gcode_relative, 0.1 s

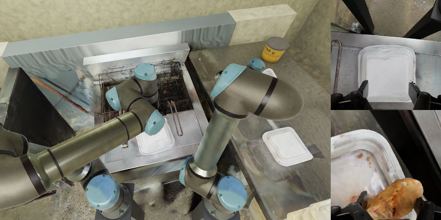R 589 -361 42, 9 26 -96, 30 91 27, 73. L 319 70 203, -7 -2 -100, -30 95 0, 69. Camera -150 -7 982, 57 2 -82, 1 -100 -1

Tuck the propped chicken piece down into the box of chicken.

T1 G91 G1 X-1.9 Y-1.4 Z-0.4 A-0.4 B0.0 C3.7 S67.6
